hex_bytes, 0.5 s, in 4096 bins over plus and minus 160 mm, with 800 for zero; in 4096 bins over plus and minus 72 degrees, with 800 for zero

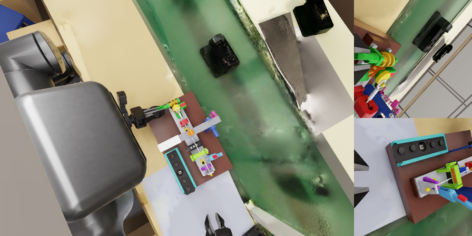R 131 823 -226, -9 81 58, 99 0 15, 25. L -70 879 189, 91 25 34, 41 -64 -65, 16. Camera 973, 0 98 18, 100 0 0

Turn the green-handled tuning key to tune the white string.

800800800800800800C548207D67B37C280D818B22
